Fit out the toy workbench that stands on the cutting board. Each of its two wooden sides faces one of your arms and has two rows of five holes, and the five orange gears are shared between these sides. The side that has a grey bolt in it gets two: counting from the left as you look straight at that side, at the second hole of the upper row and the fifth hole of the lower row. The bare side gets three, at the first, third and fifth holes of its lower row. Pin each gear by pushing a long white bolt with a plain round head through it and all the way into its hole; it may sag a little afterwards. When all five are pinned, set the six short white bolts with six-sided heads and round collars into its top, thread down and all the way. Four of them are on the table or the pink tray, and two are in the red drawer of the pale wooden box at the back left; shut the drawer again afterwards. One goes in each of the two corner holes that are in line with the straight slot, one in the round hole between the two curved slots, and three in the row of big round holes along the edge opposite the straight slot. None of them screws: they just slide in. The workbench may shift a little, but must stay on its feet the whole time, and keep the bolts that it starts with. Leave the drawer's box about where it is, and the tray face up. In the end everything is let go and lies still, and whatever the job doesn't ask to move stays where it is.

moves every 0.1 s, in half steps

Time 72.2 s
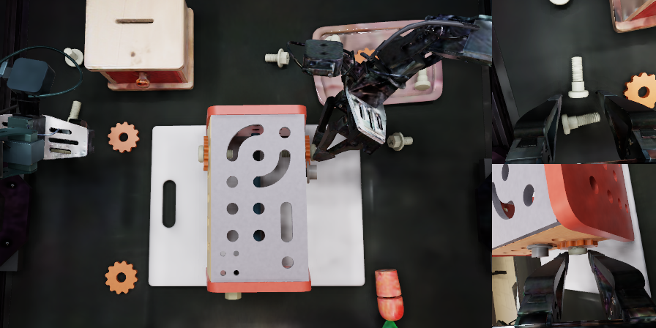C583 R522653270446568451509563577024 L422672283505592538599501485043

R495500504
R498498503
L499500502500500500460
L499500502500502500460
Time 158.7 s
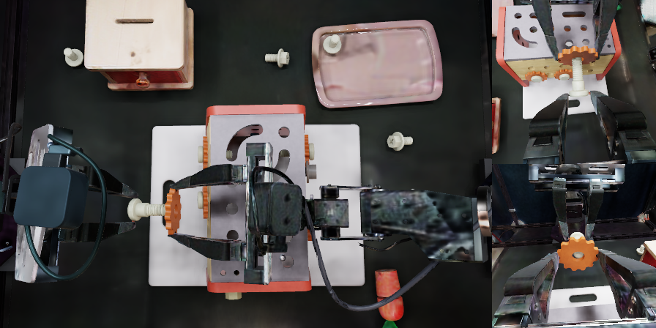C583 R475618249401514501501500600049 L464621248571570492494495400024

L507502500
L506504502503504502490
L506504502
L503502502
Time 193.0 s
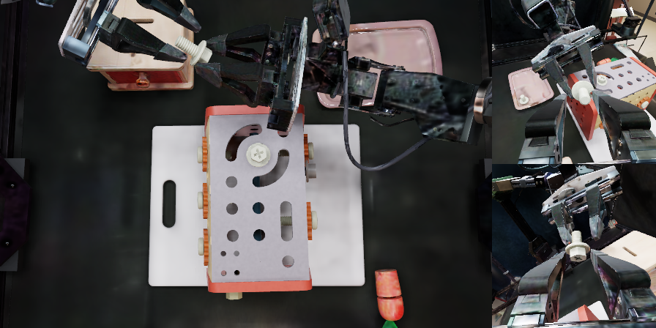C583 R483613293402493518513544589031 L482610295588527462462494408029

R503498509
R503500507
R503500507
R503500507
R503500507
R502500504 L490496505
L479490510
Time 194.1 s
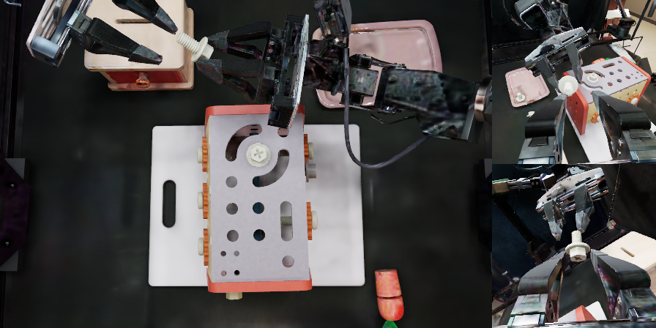C583 R484613294402493519514544589031 L476608292588526460461492408029

L486516426490502508500
R501500498 L491522422490500508512
R504502498 L495526420487496508512
R507504497498500499490 L497530417486494510508
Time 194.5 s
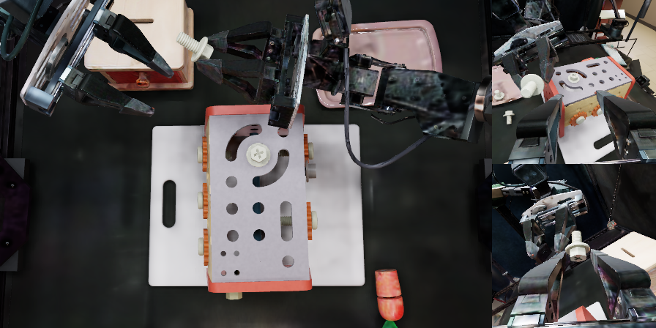C583 R484613294402493519514544589031 L474610281587528459461487409040

R507508504492504495490 L497538420484488513500
R502508511485508490490 L500548423482482517500
R501508510484508492490 L500542445486484515500
R492502516478512490490 L501546462487478516500
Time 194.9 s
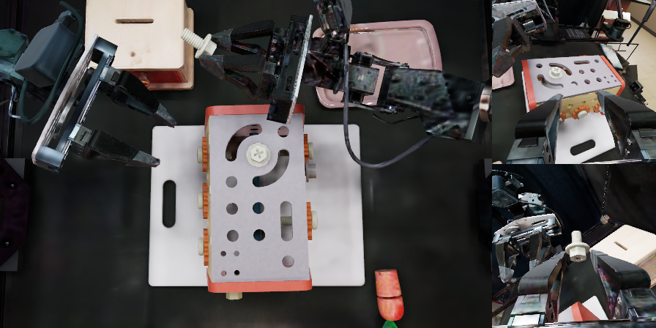C583 R484616297403500524521549585031 L475616267588531465472476407042

R481496521469514489490 L502552475484470518500
R477494521463516488490 L506560487481464521500
R475492520463516488490 L507562497483464522500
R479492515463516488490 L504560512485462523500
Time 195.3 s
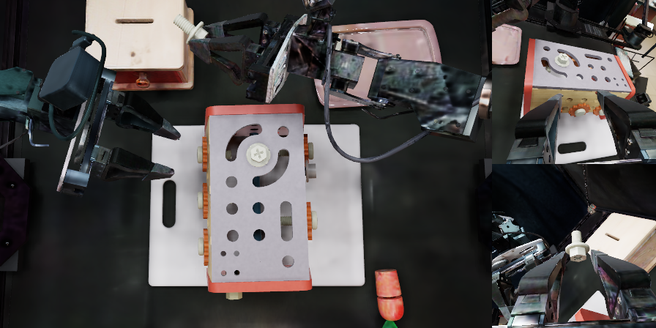C583 R482617301406515532533564569031 L476624266590538481495465407042

R481492511462516489490 L501558520486462522500
R483494504462516489490 L499558523489462521500
R482494498462514489490 L497560527488462523500
R484494492459514490490 L493564529488460523500
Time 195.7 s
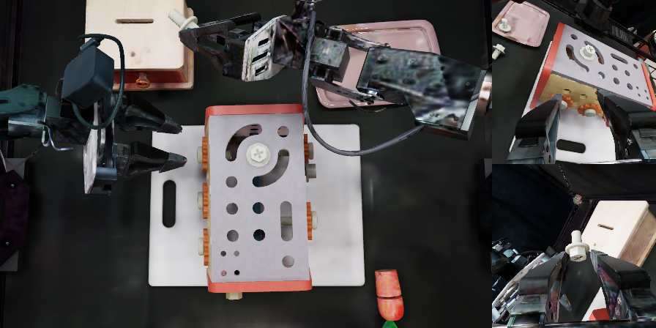C583 R479619303412530536545575548031 L477631270588547499521458412042

R485496490460514488490 L492566531488462523500
R487500484460514488490 L488562533489462524500
R489502481462512489490 L484564532491462525500
R489506474462512489490 L483560534495462523500
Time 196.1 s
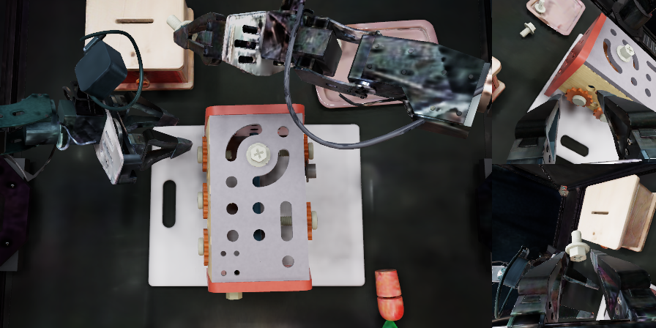C583 R479619302417543535553581527031 L476639275582556514544455422042

R489510469461512487490 L481556533495462523500
R491510463459510485490 L480552535496460521500
R491510458459510485490 L480546535496460521500
R493508455459510485490 L478540534499462521500
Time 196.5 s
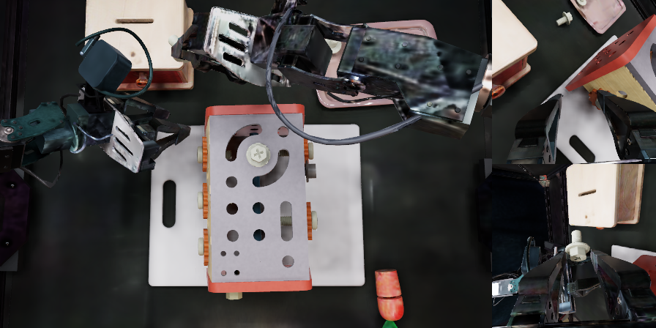C583 R478621297423557528560580502031 L472647281569566530566459438042

R496506452460510484490 L475538534501460520500
R496506447460508484490 L472536532501460520500
R500504445460508484490 L471532529504462519500
R503504440462508482490 L470528528504460519500
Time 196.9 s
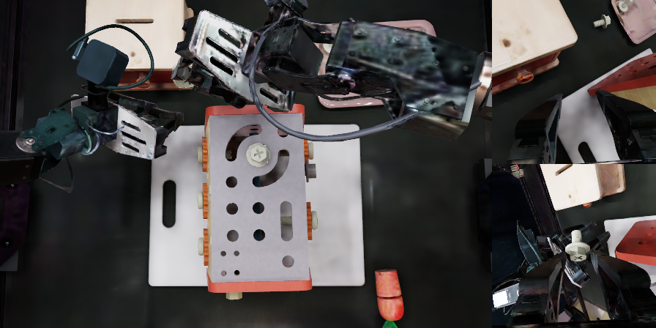C583 R479623287432571516568570477031 L467653286550574546586467460042

R504502436460508481490 L466524526504460519500
R504500431461506479490 L465520525507460519500
R508498429461506479490 L461518523509460520500
R514496428461506479490 L462512518510464518500
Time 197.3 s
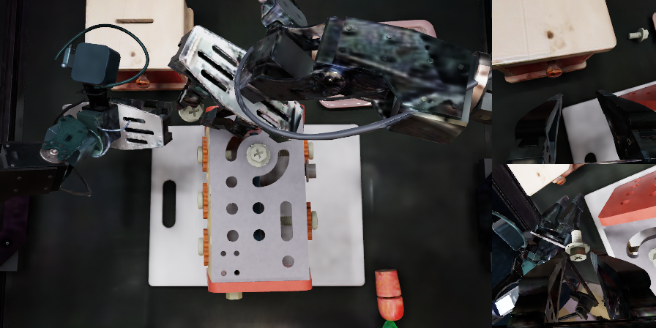C583 R481623277441581501573553458031 L461656290529577557596477483042

R516496424462506478490 L464508515510466518500
R520492422463504476490 L471506512509474515500
R522490422464504474490 L478504507507480512500
R528488420465502473490 L490502505506490506500
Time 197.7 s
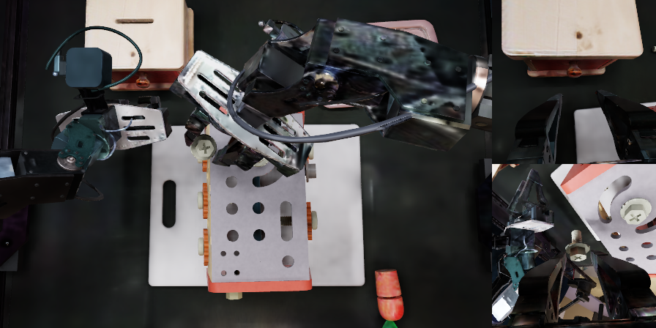C583 R485622264453587484578531445031 L456657291513577563599484498042

R531488423467502474490 L497502505505496503500
R522490445477500480490 L499502504
R519494453482500484490 L499502504
R518496457482500484490 L502500504
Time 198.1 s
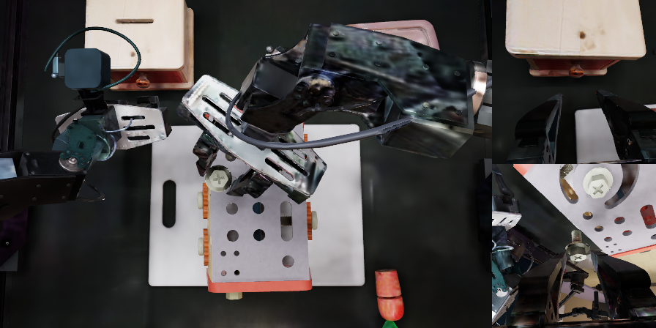C583 R490621255463589472580514441031 L456657291512577563599484500042

R519496455482500484490 L499500504505502503500
R513496465487500487490
R509504472491500492490
R505510477494500494490
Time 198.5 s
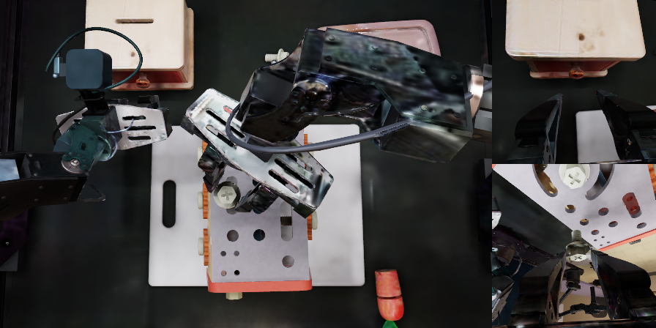C583 R492620251468589466580506440031 L456657292512576564599486499042

R505516477494500494490
R507520478494500491490
R506518483495500492490
R507520485497500493490
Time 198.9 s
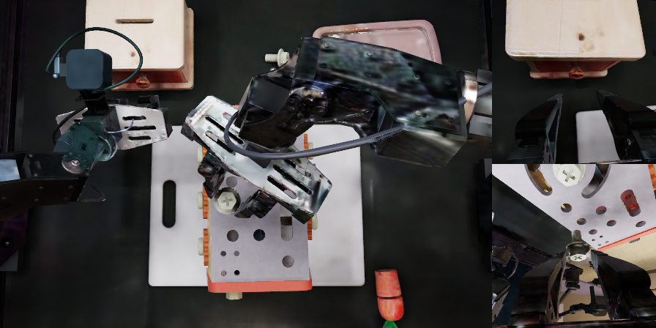C583 R492622250469589465580504440031 L456657292512576564599486499042

R506524487
R506522487
R506518487
R505512489
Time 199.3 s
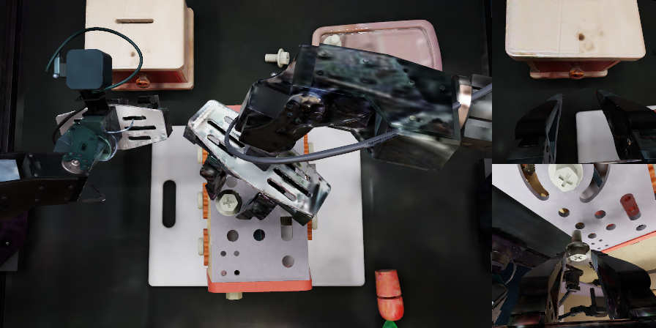C583 R492624249470589465580503440031 L456657292512576564599486499042

R504508491
R504508491
R504508491
R504506493
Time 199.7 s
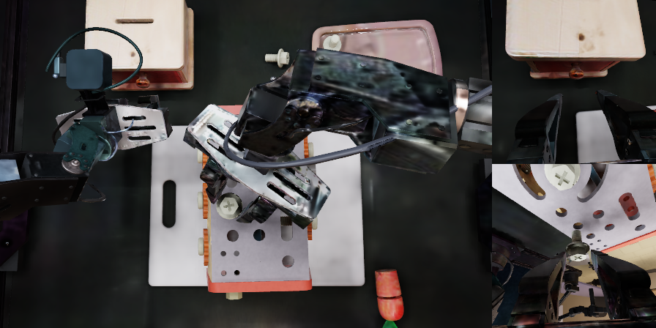C583 R492624248471589464580502440031 L456657292512576564599486499042

R502504497
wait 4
R500502500
R500502500
R500508500498498499490
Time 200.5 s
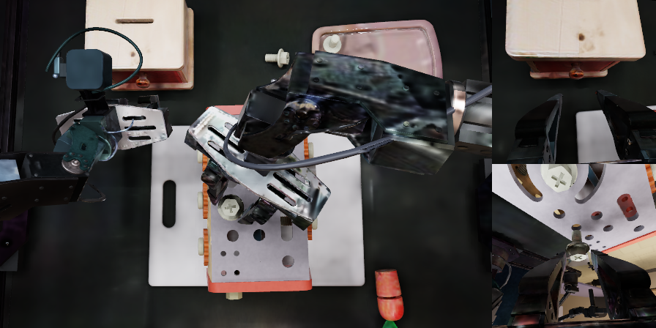C583 R493625248472589464580501440031 L456657292512576564599486499042

R500512500
R500516500498500496490
R499516502
R499514504499500497490
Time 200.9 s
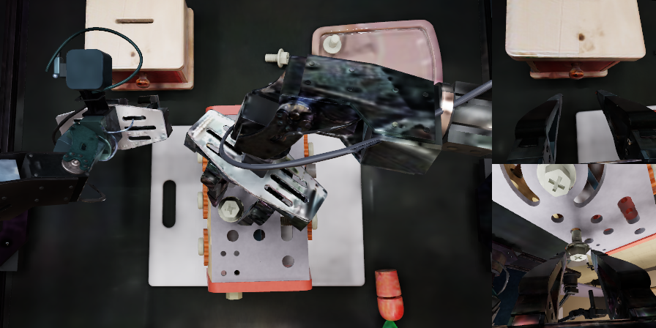C583 R493627247473589463580499440031 L456657292512576564599486499042

R501512503
R499506502
R499502504
R501502503
R499502504
R501502503
hold
R499500504
hold
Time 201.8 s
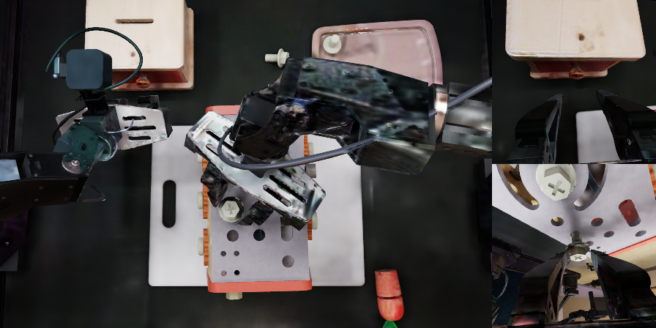C583 R493629247474589463580498440031 L456657292512576564599486499042

hold
R501502503 L501506503
R501504503502500501490 L500510507
R501514503502500504490 L500520514
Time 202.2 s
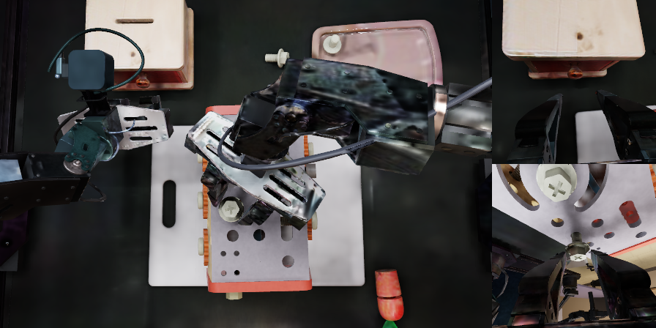C583 R493629247474589463580499440031 L456658292513575564599485498042

R501518503 L499526521
R500512500 L497522519
R500506500 L494516520
R500502500 L495514518
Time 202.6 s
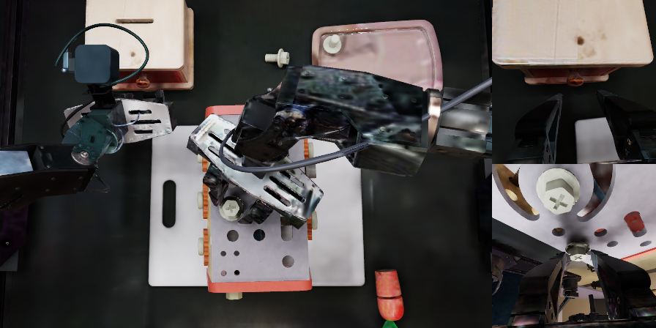C583 R493632248473589464580500440031 L457660295513575565599485498042

R500502500 L494512520
R500502500 L495512518
R502502501 L497510515
R500502500 L497508515
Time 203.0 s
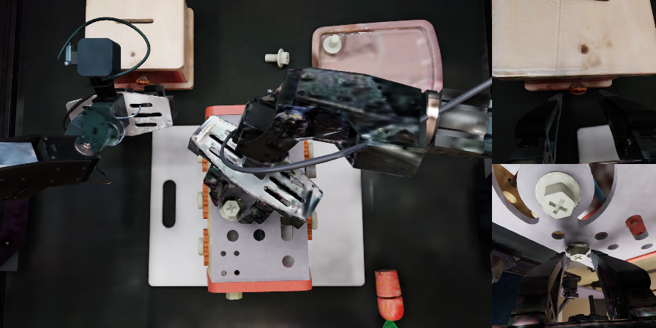C583 R493634248473589464580500440031 L457662298512575565599486498042

R500502500 L498506518
R500502500 L497504512
L499502509
hold
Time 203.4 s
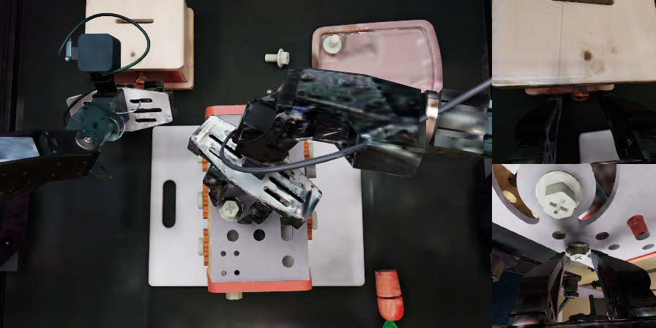C583 R492634247472589463580500440031 L456663299512575564599486498042

hold
hold
L501500503497500501460
L501500503497498501460
L502498501500498500472
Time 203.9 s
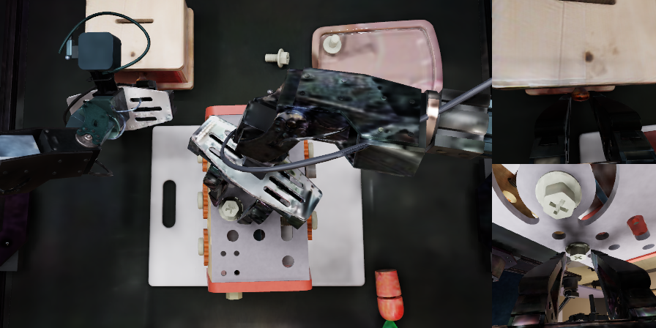C583 R492634247472589463580501440031 L456663300512576564599486499017

L502498501500500500483
L500498500500500500483
L500498500500500500483
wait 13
R502500501500500500514 L500500493
R500498500501500503511 L501500484
R500498500501500503509 L501500465
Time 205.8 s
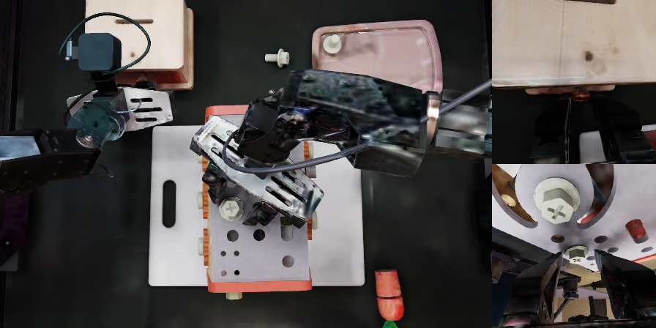C583 R493635248473589464580501440040 L456663299511576564599486499017

R497494498 L501500451
R499484502 L500500438
R499474504 L498500434
R501454520500506500500 L499502432
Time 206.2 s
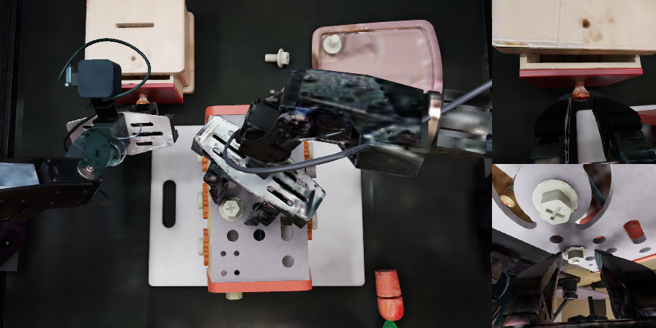C583 R494634248474589464580500441040 L457663289511576564599486499017

R503436535501512498500 L496504433
R500430559503520495500 L496504436
R499434571504526493500 L496504440
R497448560505522496500 L495504456
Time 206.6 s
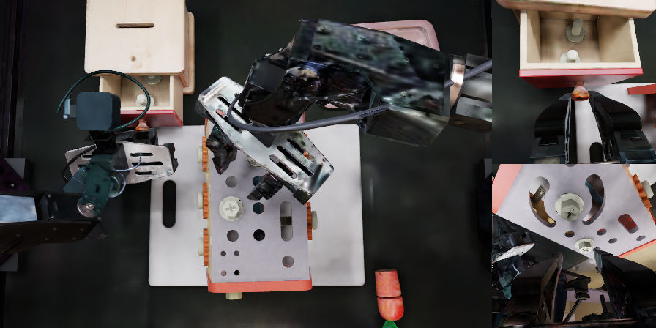C583 R495626258475592469573497432040 L457663279511576564599486499017

R500462562505524492509 L495504463
R501470568507528490509 L496504466
R501478553505522492505 L496504473
R506484561505526492500 L496506481
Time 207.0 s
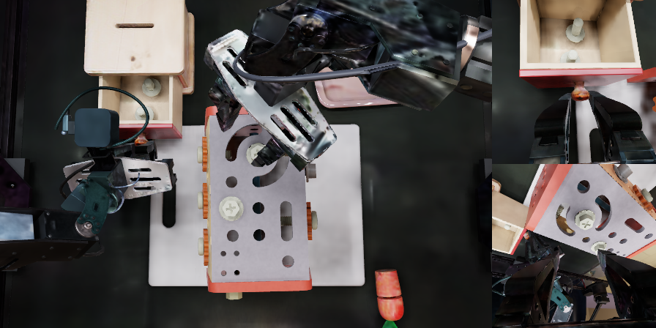C583 R497622268477594475562495422048 L456663275512576564599486499017

R509486568505532489500 L495506485
R512494577506538487500 L495506490
R514500581506540487500 L495506492
R516512577506540487500 L498506496
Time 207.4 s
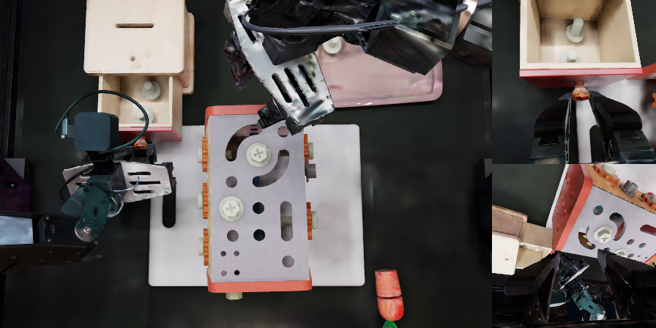C583 R500623281482597483542492410048 L456663274512576564599486499017

R517518573506538487500 L499506494
R519528570508538488500 L498506496
R520536568507538490500 L499504497
R513528546504526493500 L498504499
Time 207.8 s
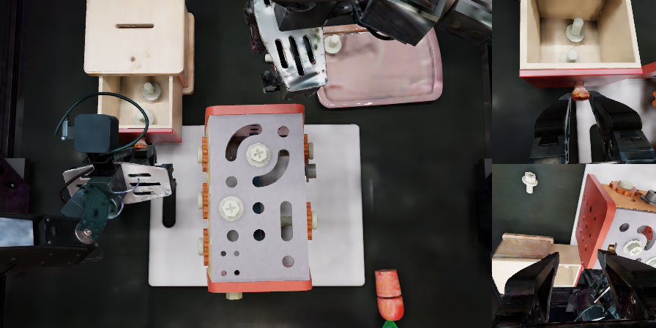C583 R504628293486599491521494402048 L456663273512576564599486499017

R514538540503524492500 L497504501
R518550543504528491500
R517548540503526492500
R519554541504524493500
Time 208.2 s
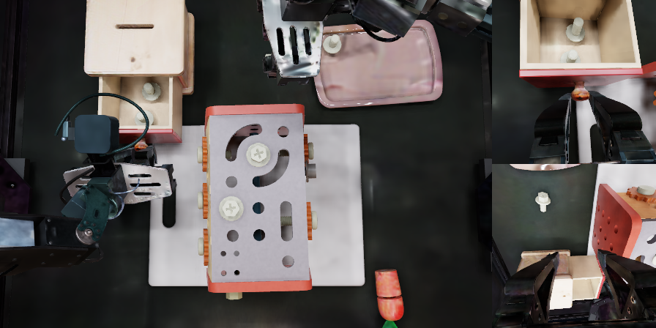C583 R507636300490599495506495400048 L456663273512576564599486499017

R522560540504524493500
R522562540504524493500
R521566537503524492500
R520570535503524492500
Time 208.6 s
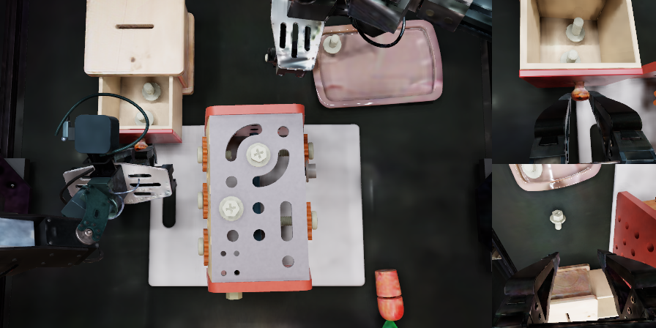C583 R511647307495600498491498400048 L456663273512576564599486499017

R518568531504520493500
R512546522502514497500
R509540515501510498500
R507538512501508498500
